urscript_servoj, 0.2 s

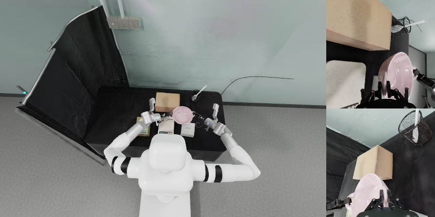R joints 20 65 -36 -98 111 22 0, 504 -205 159, 65 61 -44, 12 -66 -74, 9. L joints -30 29 43 -104 -119 24 49, 469 -2 160, 48 -62 -62, 11 -66 74, 11. Camera -150 8 1377, 49 3 -87, 9 -100 1
servoj([0.3411, 1.1381, -0.6317, -1.7119, 1.9433, 0.3868, -0.0018]) # right
rq_move(224) # right
servoj([-0.5266, 0.5006, 0.7465, -1.8136, -2.0855, 0.4167, 0.8556]) # left
rq_move(217) # left

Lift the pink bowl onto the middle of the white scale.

servoj([0.3270, 1.0897, -0.6550, -1.7872, 1.9365, 0.3309, -0.0937]) # right
rq_move(255) # right
servoj([-0.4715, 0.6124, 0.6969, -1.8571, -2.1184, 0.4617, 0.7958]) # left
rq_move(255) # left
